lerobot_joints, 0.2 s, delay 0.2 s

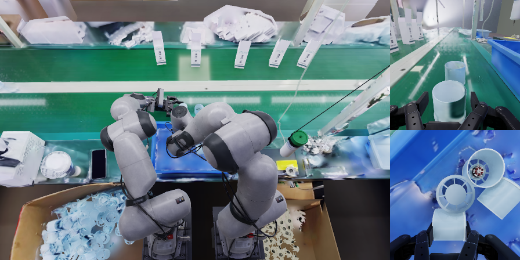R joints 23 18 8 -140 -8 156 81, 405 84 48, -1 -3 -100, -68 -73 3, 53. L joints 24 67 -12 -75 -58 99 139, 660 91 37, 1 -97 -26, -100 -1 1, 74. Camera -107 46 1220, 46 -2 -89, -2 -100 1
{"right_j1.pos": 22.6, "right_j2.pos": 17.9, "right_j3.pos": 8.4, "right_j4.pos": -140.0, "right_j5.pos": -8.4, "right_j6.pos": 156.1, "right_j7.pos": 80.6, "right_grip.pos": 59, "left_j1.pos": 23.9, "left_j2.pos": 67.4, "left_j3.pos": -12.4, "left_j4.pos": -75.2, "left_j5.pos": -58.4, "left_j6.pos": 98.9, "left_j7.pos": 139.3, "left_grip.pos": 83}

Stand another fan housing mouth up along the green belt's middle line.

{"right_j1.pos": 18.4, "right_j2.pos": 12.2, "right_j3.pos": 12.3, "right_j4.pos": -141.5, "right_j5.pos": -1.7, "right_j6.pos": 153.2, "right_j7.pos": 72.8, "right_grip.pos": 14, "left_j1.pos": 25.3, "left_j2.pos": 63.2, "left_j3.pos": -11.7, "left_j4.pos": -77.3, "left_j5.pos": -56.7, "left_j6.pos": 97.2, "left_j7.pos": 137.2, "left_grip.pos": 83}
